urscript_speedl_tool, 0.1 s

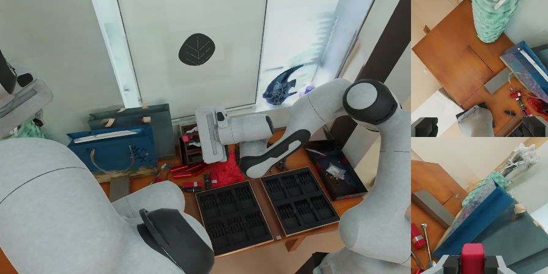R -53 737 623, -96 28 5, -18 -73 65, 20. L -414 458 395, 0 100 0, 48 0 88, 78. Camera 965, 0 76 65, 100 0 0

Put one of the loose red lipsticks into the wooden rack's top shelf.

speedl(in_tool([-0.037, 0.009, -0.004, -0.02, 0.04, 0.00]), a=5) # right
rq_move(204) # right
speedl(in_tool([0.000, 0.000, 0.000, 0.00, 0.00, 0.00]), a=5) # left
rq_move(0) # left
